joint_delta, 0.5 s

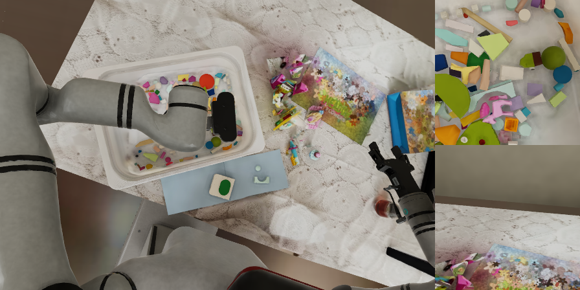R joints 9 112 -48 -115 -130 -88 150, 421 -329 217, 79 21 -58, 25 -97 -1, 64. L joints -53 -79 136 106 109 83 -189, 267 159 83, 1 -4 -100, -90 -44 0, 14. Camera 195 177 760, 12 -17 -98, 37 -91 20

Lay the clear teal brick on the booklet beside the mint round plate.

L282336449366466593415496
